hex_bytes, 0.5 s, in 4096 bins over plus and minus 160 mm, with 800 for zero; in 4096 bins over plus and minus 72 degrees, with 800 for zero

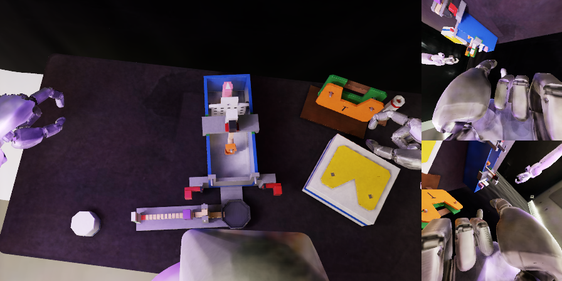R 349 775 245, -80 58 17, -32 -17 -93, 30, tips -57 -75 197, -51 -110 196, -28 -77 100, -9 -79 93, 10 -87 83. L -324 760 292, 54 79 30, -14 -26 95, 22, tips -48 80 195, -46 109 195, -23 75 103, -3 77 97, 16 85 87. Camera 1045, 0 96 29, 100 0 0

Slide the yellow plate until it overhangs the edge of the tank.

8E87015D594A9F359EA8D800800800800800800800800800800800800800800800800800800800800800BF3800800800800800800800800800800800800800800800
